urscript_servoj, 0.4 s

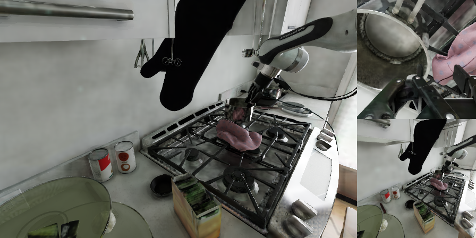R joints -10 17 -22 -99 29 127 -85, 643 -291 180, 37 12 -92, -61 78 -14, 46. Camera 274 561 503, 65 -62 -43, -69 -72 -1
servoj([-0.1661, 0.2921, -0.3830, -1.7212, 0.5137, 2.2174, -1.4874])
rq_move(120)

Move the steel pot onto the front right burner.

servoj([-0.1816, 0.3212, -0.3720, -1.6927, 0.5465, 2.2257, -1.5230])
